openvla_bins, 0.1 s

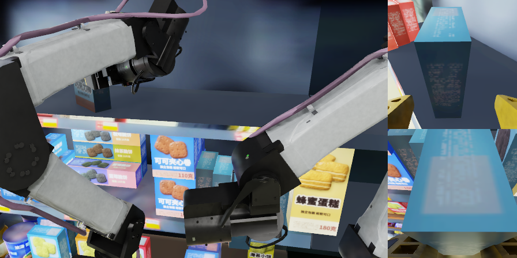R 91 153 593, 3 20 98, 100 8 -4, 34. L -177 -119 673, -66 -2 75, 73 -26 63, 72. Camera 487, 0 -93 -38

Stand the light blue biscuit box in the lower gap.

128 129 130 128 130 129 62 128 128 128 128 128 128 195
